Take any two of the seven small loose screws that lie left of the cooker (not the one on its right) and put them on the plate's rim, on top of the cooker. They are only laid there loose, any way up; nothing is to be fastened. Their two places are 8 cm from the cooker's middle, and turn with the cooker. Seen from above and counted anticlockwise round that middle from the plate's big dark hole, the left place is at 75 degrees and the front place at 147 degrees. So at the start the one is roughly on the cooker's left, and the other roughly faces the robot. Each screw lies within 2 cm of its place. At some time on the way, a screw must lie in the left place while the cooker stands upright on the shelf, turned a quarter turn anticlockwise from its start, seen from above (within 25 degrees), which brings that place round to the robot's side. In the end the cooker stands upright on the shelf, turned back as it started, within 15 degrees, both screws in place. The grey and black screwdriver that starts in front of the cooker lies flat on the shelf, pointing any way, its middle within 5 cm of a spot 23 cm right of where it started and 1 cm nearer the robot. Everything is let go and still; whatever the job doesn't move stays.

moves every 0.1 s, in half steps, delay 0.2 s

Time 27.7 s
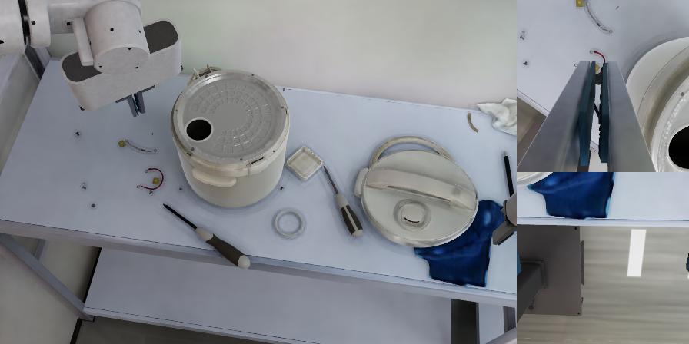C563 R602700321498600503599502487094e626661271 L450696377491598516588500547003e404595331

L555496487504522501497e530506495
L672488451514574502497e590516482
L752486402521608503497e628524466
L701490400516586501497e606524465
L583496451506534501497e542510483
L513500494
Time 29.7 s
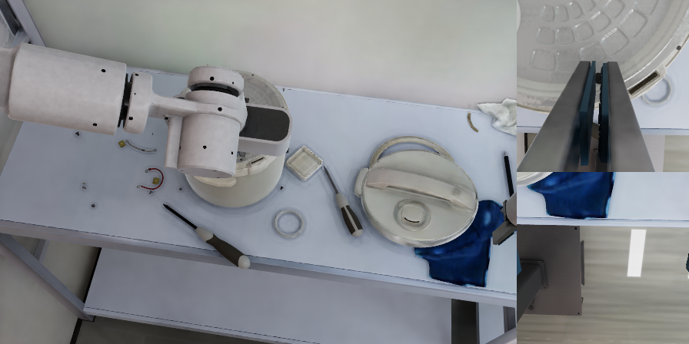C563 R602700321498600503599502487094e626661271 L493699360504595530599500485003e427598323

hold
hold
hold
L500500500500500500514
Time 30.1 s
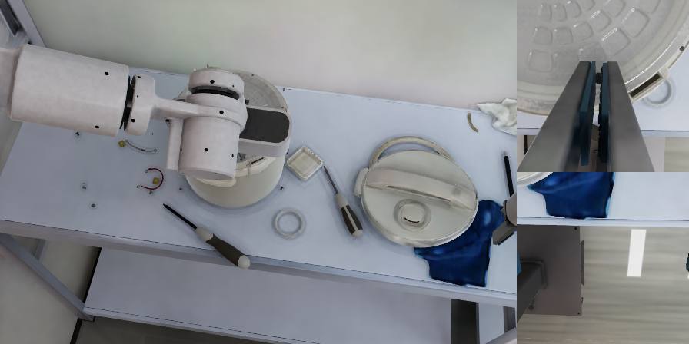C563 R602700321498600503599502487094e626661271 L493700360504595530599500485003e428598323

L500502500500500500511
hold
hold
hold
hold
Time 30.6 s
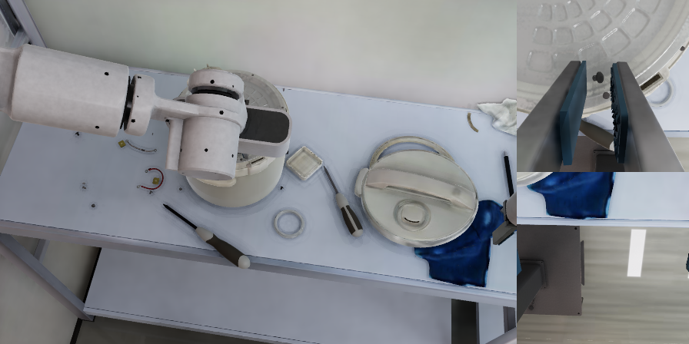C563 R602700321498600503599502487094e626661271 L493700360504595530599500485013e428598323

L500494500500500500504
L500490500
L500482500500500500532
L500474500500500500531
L500472502500500500540
L500472500500500500534
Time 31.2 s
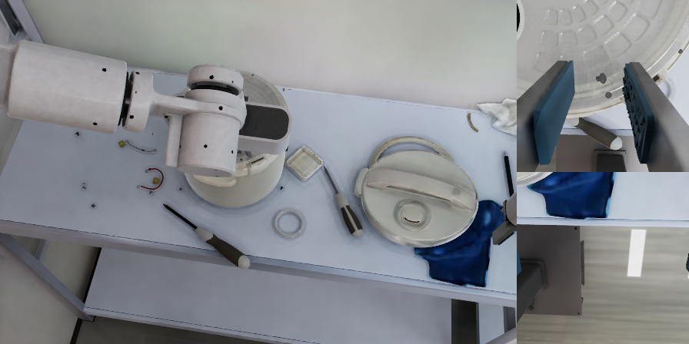C563 R602700321498600503599502487094e626661271 L492698360504595530599501486034e428596323

L500478500500500500521e501470492
L500490502502502500508e501478494
hold
hold
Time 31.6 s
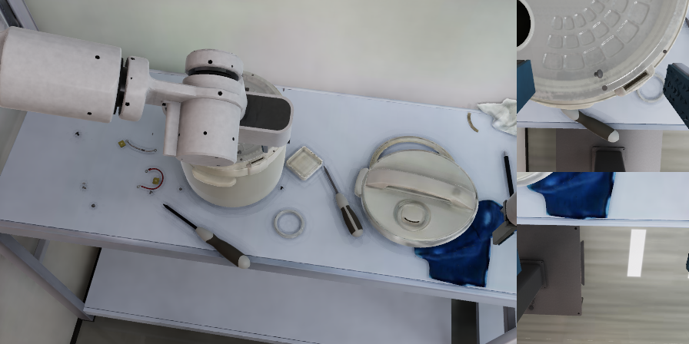C563 R602700321498600503599502487094e626661271 L493693360504595530599500485075e427592322

hold
hold
L492500503500494500500e498502502
L475504510500480500500e496504503
L457506521502464502500e497506505
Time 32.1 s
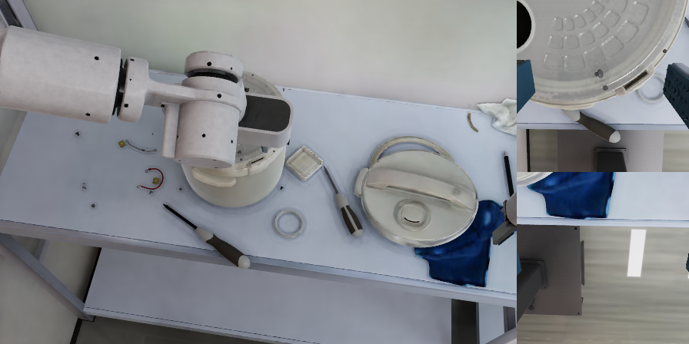C563 R602700321498600503599502487094e626661271 L493693360504595530599500485075e427591321

L442508527505452503500e497510505
L432508529509446503500e495512507
L429506527510446502500e493512507
L437502524509452503500e493510505
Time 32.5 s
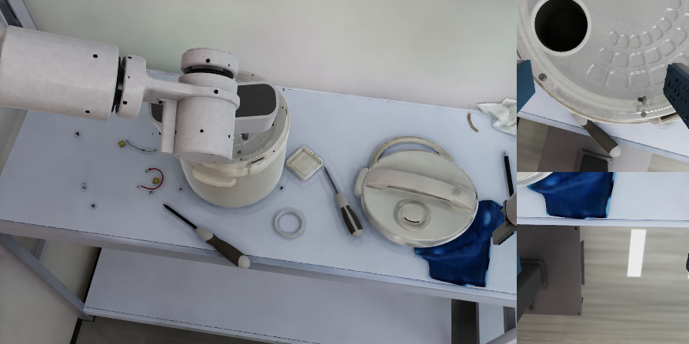C563 R602700321498600503599502487094e626661271 L482694364494594533599501516075e427593322

L450502518509462503500e497510505
L469500509506478501500e496506503
L488500504502494500500e496500503
hold
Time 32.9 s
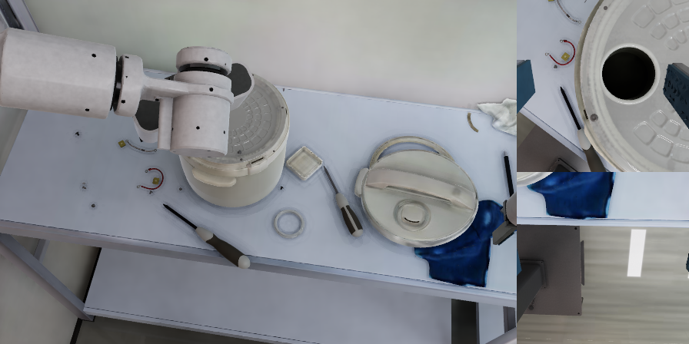C563 R602700321498600503599502487094e626661271 L470694369481592535588500547075e426595323

hold
hold
hold
L498506500500500500469
L498512500500500500469
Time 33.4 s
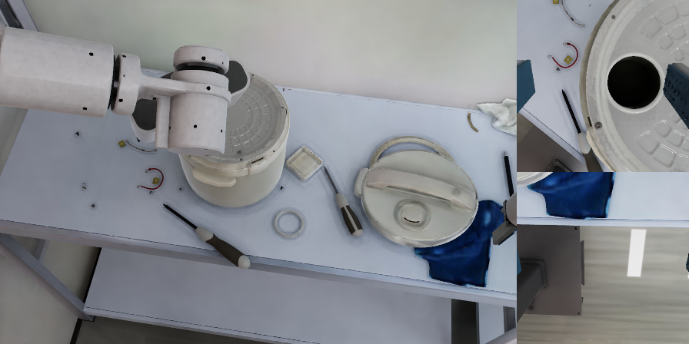C563 R602700321498600503599502487094e626661271 L469694369480592535587500549075e425595324

L496512501500500500480
L496512499500500500493
L496512501
L496512501
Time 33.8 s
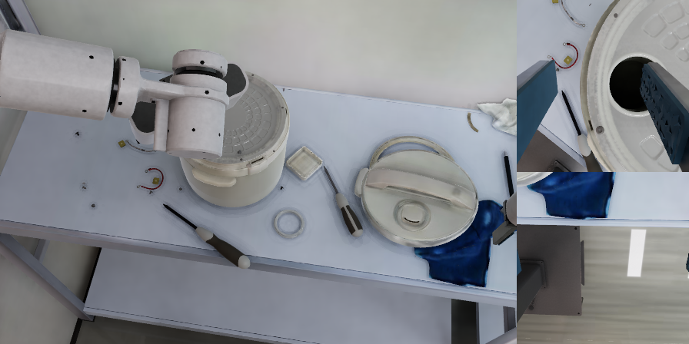C563 R602700321498600503599502487094e626661271 L469696370480592535587500549047e425596324

L498508500
L500508500
L500510500
L500510500
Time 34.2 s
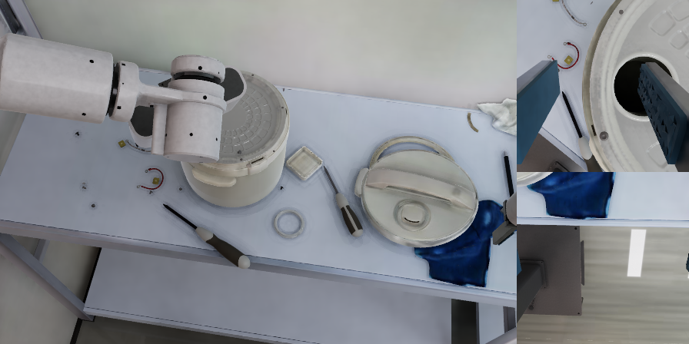C563 R602700321498600503599502487094e626661271 L468698370480592535587500549045e424597324

L500508500
L500508500
L500506500
L500506500
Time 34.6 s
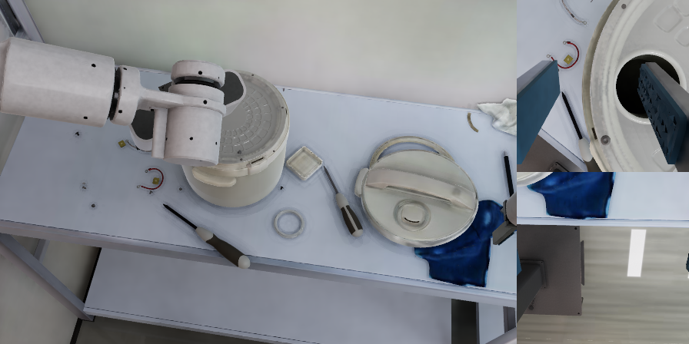C563 R602700321498600503599502487094e626661271 L468700369480592535587500549045e425598324

L500506500
L500506500
L500506500e497514505
L502504500e497514505
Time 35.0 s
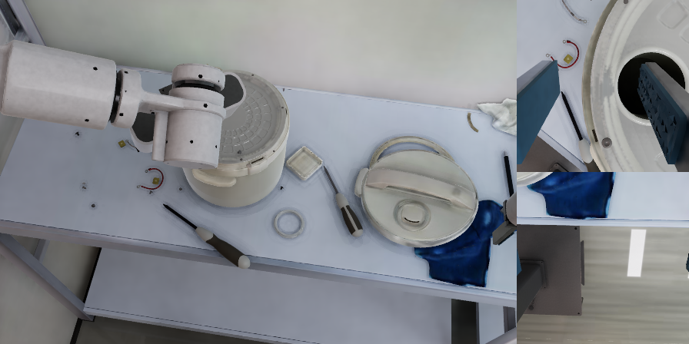C563 R602700321498600503599502487094e626661271 L468702369480592535587500549045e425599325

L500504500
L500506500
L500506500
L500504500
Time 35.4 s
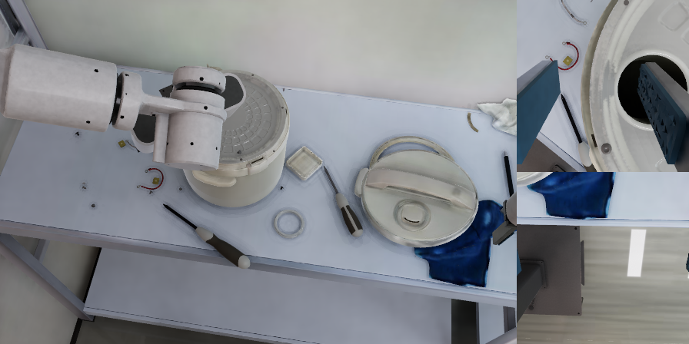C563 R602700321498600503599502487094e626661271 L468703370480591535587501549045e424601325

L500504500
L500504500
L502502500500500500490
L502500502500500500490
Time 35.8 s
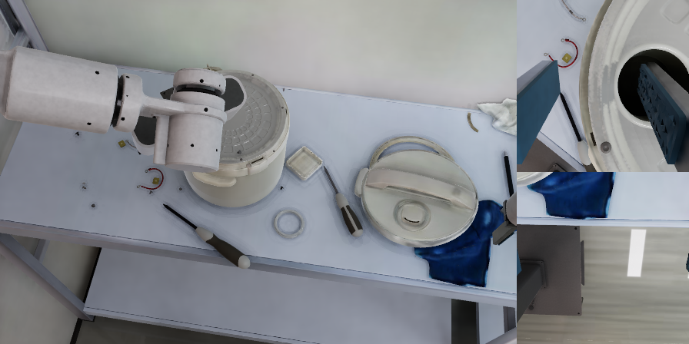C563 R602700321498600503599502487094e626661271 L468704369480592535587500549045e424602325

L502500502
L502502500500500500463
L500500500500500500463
L500500500500500500471
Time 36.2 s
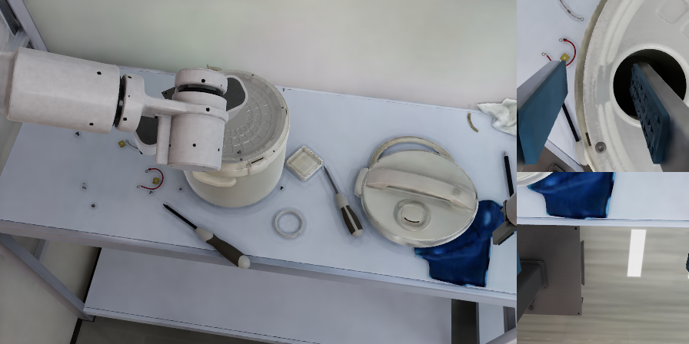C563 R602700321498600503599502487094e626661271 L469704370480592535587500549033e425602325

L500500500500500500472
L500500500500498500472
hold
hold
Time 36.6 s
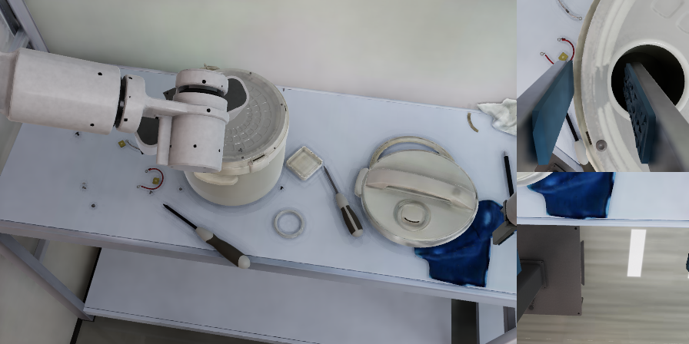C563 R602700321498600503599502487094e626661271 L469704370481592535588500548028e425602325

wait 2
L498498502500502500490
L498494502
L499492504500506500490
L499494504500508500490
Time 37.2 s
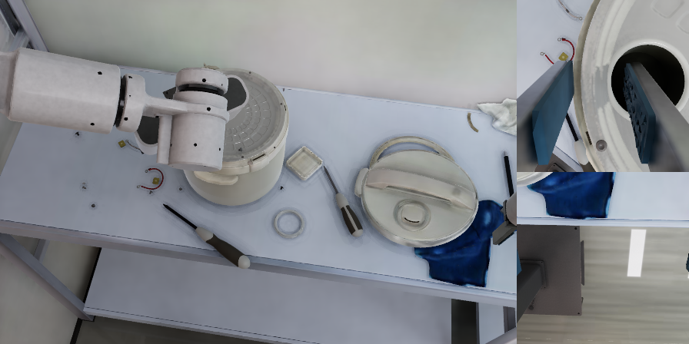C563 R602700321498600503599502487094e626661271 L469704370481592535587500548028e425602325

L499496508500510500490
L498498510500512500490
L498498510500514500490
L498498510500516500490
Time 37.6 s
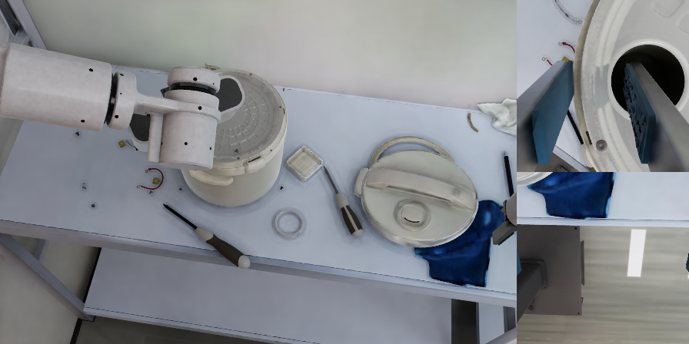C563 R602700321498600503599502487094e626661271 L468704371482592536590501543028e422601326

L496500513500518500490
L497498517502520500490
L499498516502522500490
L499498518500524500490
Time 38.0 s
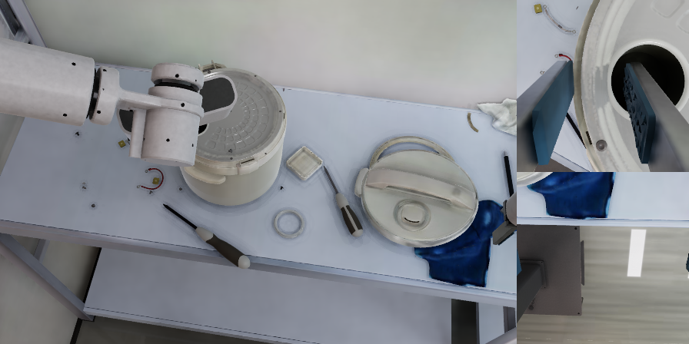C563 R602700321498600503599502487094e626661271 L466704373487592538595501532028e418600328

L499498520500526500490
L499500520500528500490
L501500522500530500490
L502498524500530500490
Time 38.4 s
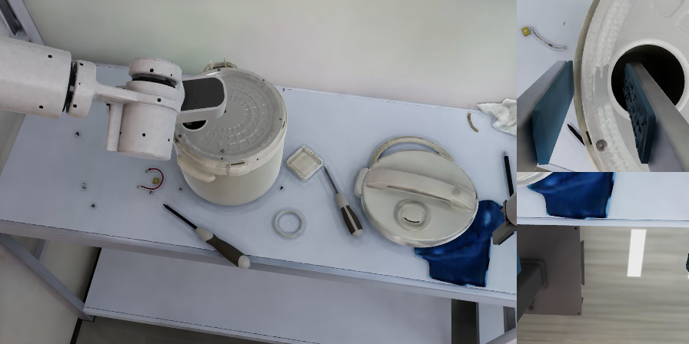C563 R602700321498600503599502487094e626661271 L466704377494592540599501513028e412599329

L504498524500530500490e478492503
L506498523500532500490e480492503
L506498523500532500490
L508500523500532500490
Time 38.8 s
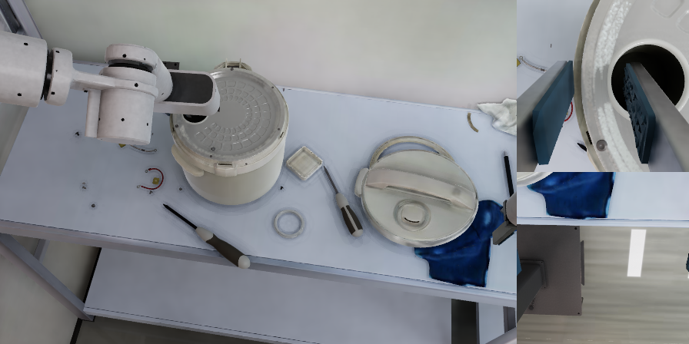C563 R602700321498600503599502487094e626661271 L466704382503592540599501490028e406598331

L509500521500532500490
L511500521500530500490
L511500521500530500490
L513500518500532500490
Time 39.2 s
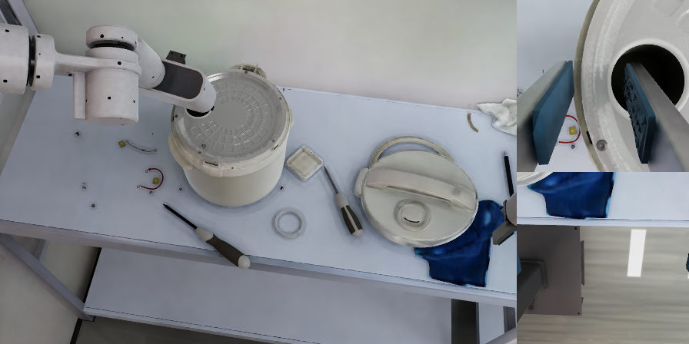C563 R602700321498600503599502487094e626661271 L468704387513592537594501465028e402600332

L515500518500532498490e496506501
L515502518500530498490e500506500
L515500518500528500490
L517500516500528500490
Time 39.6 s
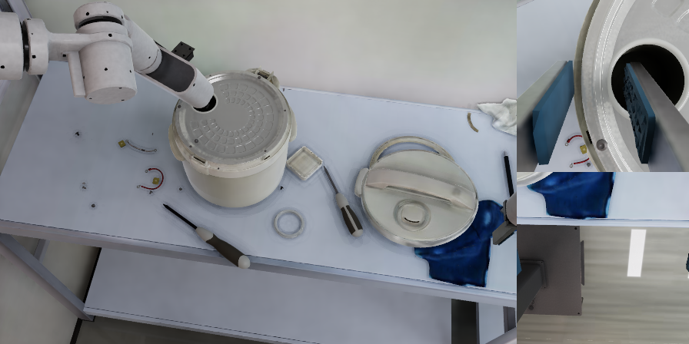C563 R602700321498600503599502487094e626661271 L471704391522592533582500443028e400603333

L516500512500526500490
L516500510500526500490
L516500510500524500490
L515500508498520498490e522512497
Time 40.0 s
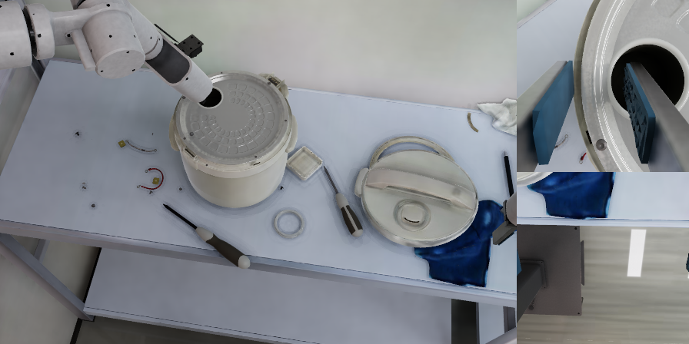C563 R602700321498600503599502487094e626661271 L475704395529592527568500427028e400607333

L515500506500520498490e524508496
L515500506500518500490
L513500506500516500490
L513500504500514500490
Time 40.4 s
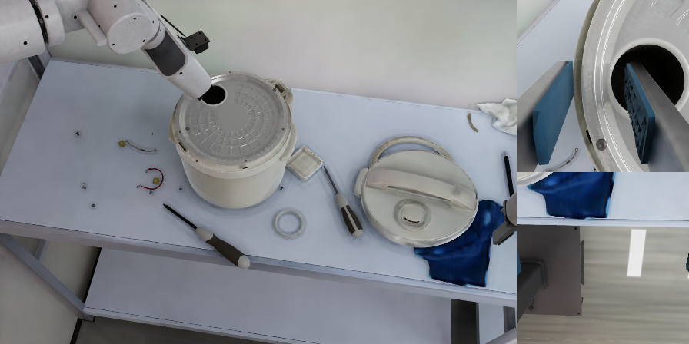C563 R602700321498600503599502487094e626661271 L477704397533592522555500417028e404611333

L510502502500512500490
L512504500500512500490
L508504501500510500490
L506506499500508500490e523506492
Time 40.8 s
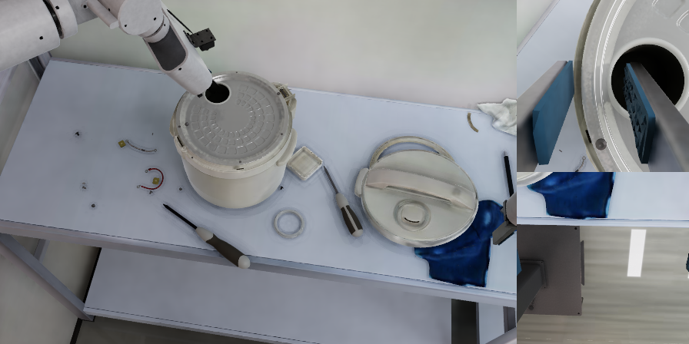C563 R602700321498600503599502487094e626661271 L480704398535592518547500411028e408615332

L506504501500508500490e521504493
L506502499
L502502500500502500514
L502500500500502500514
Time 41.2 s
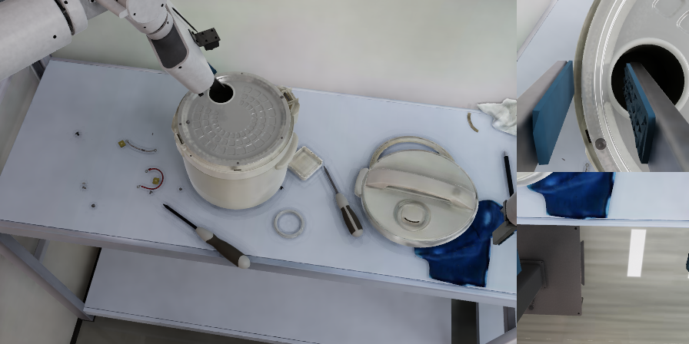C563 R602700321498600503599502487094e626661271 L481704398537592516541500409028e412617331

L502500500500500500510
hold
hold
hold
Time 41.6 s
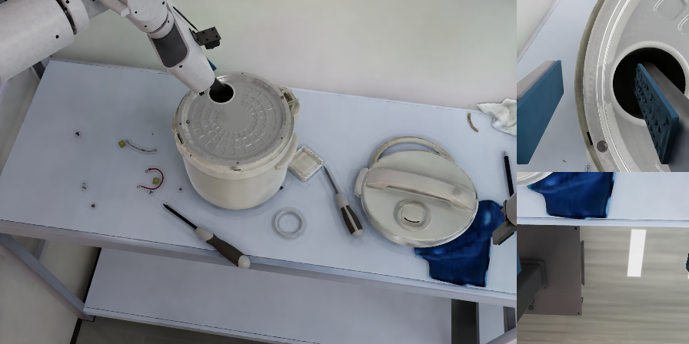C563 R602700321498600503599502487094e626661271 L482704398537591516541500409041e413618330

L500488502
L499476504
L498484502
L500484500
L500476500
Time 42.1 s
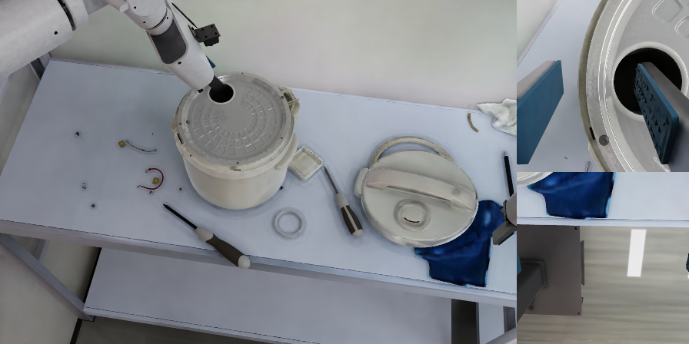C563 R602700321498600503599502487094e626661271 L481702399536592516541500409041e413617330

L500480502
L500482500500500500534
L500476500500500500534
L500480502500500500523
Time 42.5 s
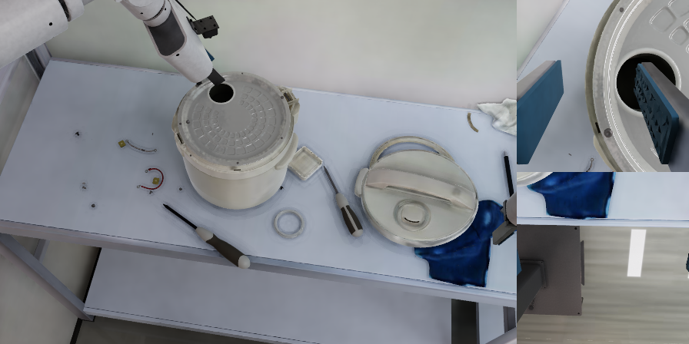C563 R602700321498600503599502487094e626661271 L481697399536592517541500409047e412614331

L500494500500500498510
hold
hold
hold
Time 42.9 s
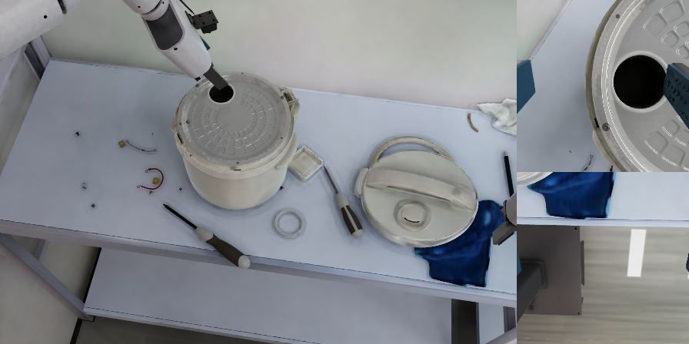C563 R602700321498600503599502487094e626661271 L481695399537592516541500409075e412612331

hold
Le502498500
L498498500498492498500e496490501
L496494499495484497500e486480502
L489494496493480497500e478470503
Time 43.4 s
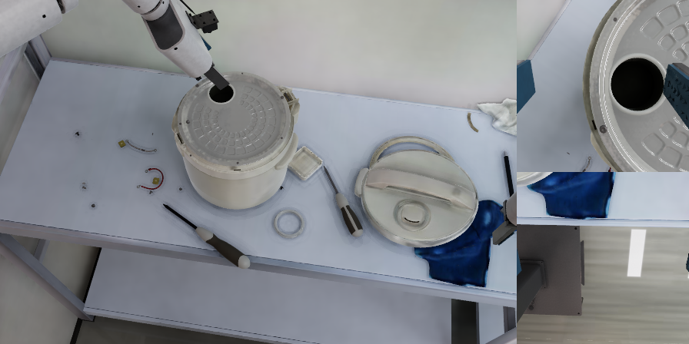C563 R602700321498600503599502487094e626661271 L482694398538591516543498410075e411610331

L483498493491474495500e474460502
L472502488487466492500e466452501
L461504484485460492500e462448500
L450510479483456493500e459448498
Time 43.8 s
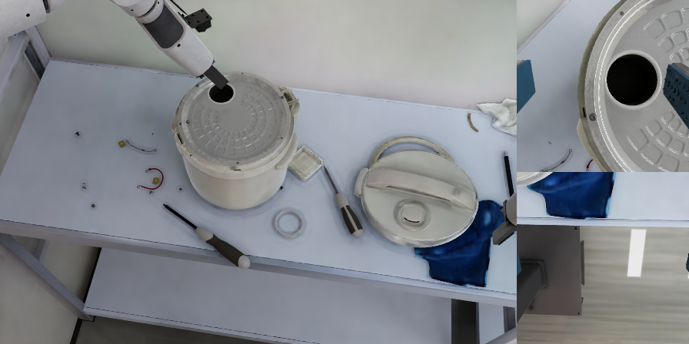C563 R602700321498600503599502487094e626661271 L478694397538591517561489421075e405603332

L442510477480454491500e461448494
L433512472478450491500e460448492
L430512468477448494500e462452490
L432512468479452493500e466456489
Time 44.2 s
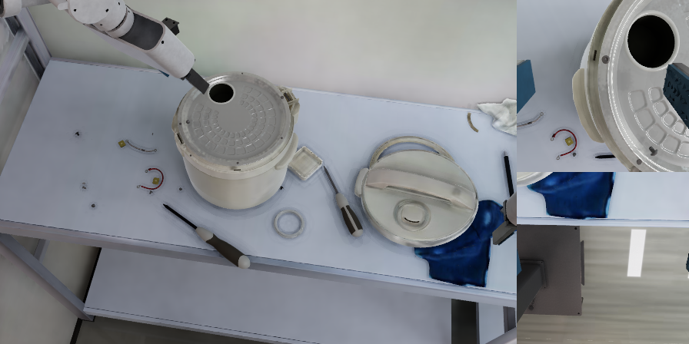C563 R602700321498600503599502487094e626661271 L468696392537591517581477447075e398593331

L437512471483456493500e468460489
L443508474485462494500e474468488
L456506480489472496500e480476491
L474504488493482497500e489486494
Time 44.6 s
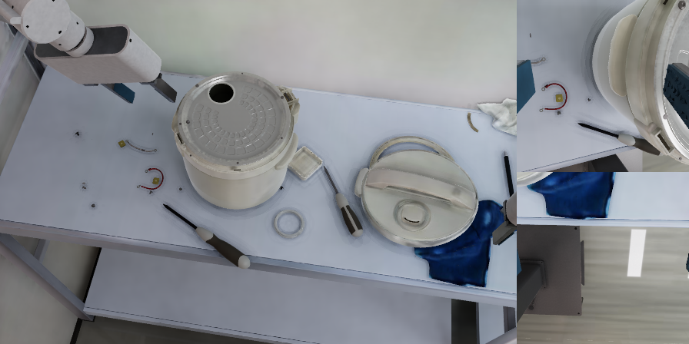C563 R602700321498600503599502487094e626661271 L454699385536592516593467483075e391585329

L489500496498494498500e496494499
hold
hold
hold
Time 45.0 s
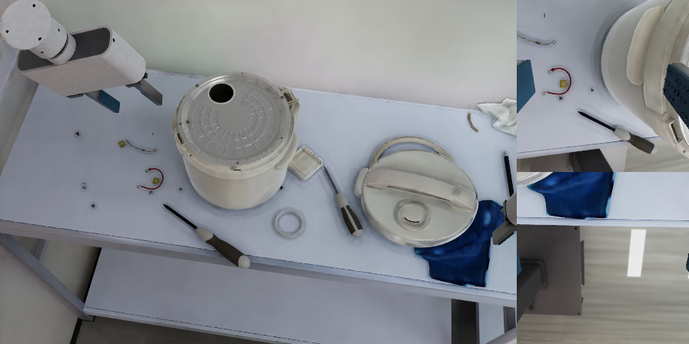C563 R602700321498600503599502487094e626661271 L449700383536592516593464494075e389581328

hold
L496506499498498502500e504502499
L485520494499496506500e507506503
L468538489498496512500e507510503
L455554483497496517500e507518507
L448564478497494519500e509522507
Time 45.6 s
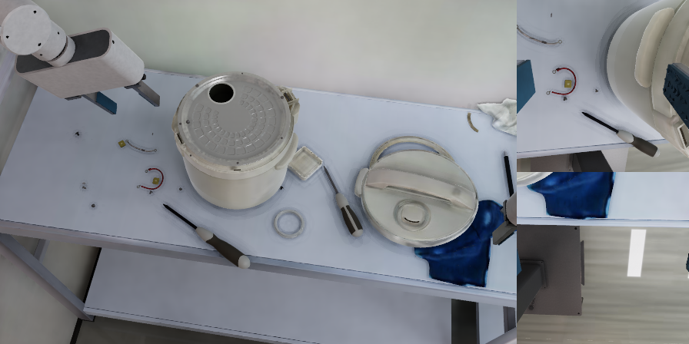C563 R602700321498600503599502487094e626661271 L447702382533593516594467496075e389582328

L443570472499496520500e511524508
L444572468499496520500e511528508
L446570466499496520500e511530508
L451568461499500518500e511532508
